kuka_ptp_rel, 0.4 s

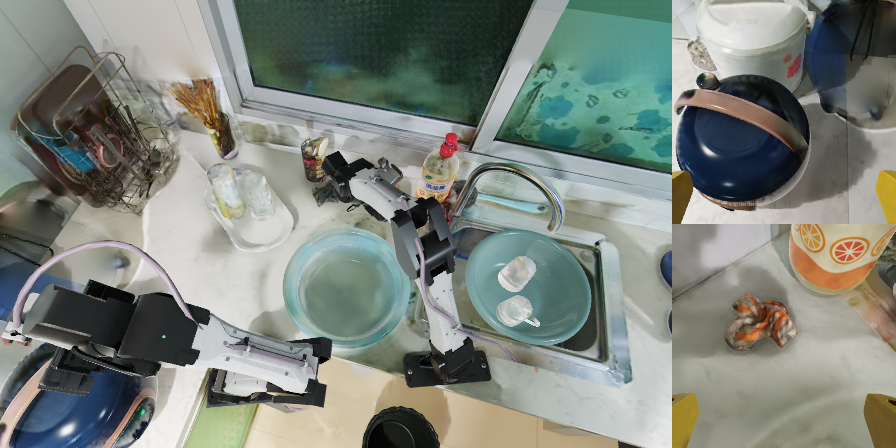R joints 26 127 103 -61 43 81, 448 -132 86, 35 -58 -74, -84 -54 2, 83. L joints 77 53 94 -79 0 0, 41 420 395, 17 79 -60, 98 -21 0, 94. Camera -120 31 972, 49 -3 -87, -8 -100 -1

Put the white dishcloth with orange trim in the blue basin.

R: PTP_REL {A1 -0.25, A2 3.85, A3 4.97, A4 -1.82, A5 -0.01, A6 0.96}
R: GRIP(84.2)
L: GRIP(94.0)
